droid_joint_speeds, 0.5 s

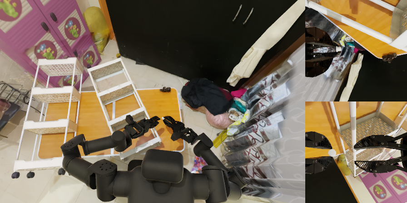R joints 4 -40 29 -110 26 -4 16, 423 -52 222, 62 70 -35, 64 -20 74, 17. L joints -40 59 -77 -132 159 -25 18, 392 7 272, 48 -69 -55, 58 -22 79, 28. Camera 46 45 1427, 39 0 -92, 3 -100 1

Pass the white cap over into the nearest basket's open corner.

[-0.02, 0.00, 0.02, 0.03, 0.04, -0.08, -0.06, 0.89, 0.01, -0.08, 0.00, -0.02, 0.03, -0.12, 0.03, 0.74]
